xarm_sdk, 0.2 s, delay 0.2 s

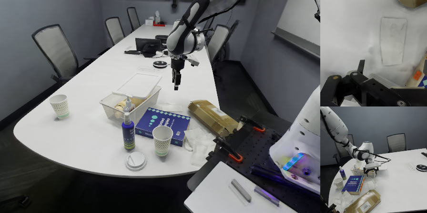R 611 -136 144, 0 0 -100, -75 66 0, 87. Camera 70 553 601, 56 -60 -57, -70 -71 5
arm.set_servo_cartesian([610.8, -135.9, 144.3, 179.9, 0.2, -131.3])
arm.set_gripper_position(845)

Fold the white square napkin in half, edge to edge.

arm.set_servo_cartesian([614.2, -137.2, 142.5, 180.0, 0.2, -131.7])
arm.set_gripper_position(847)
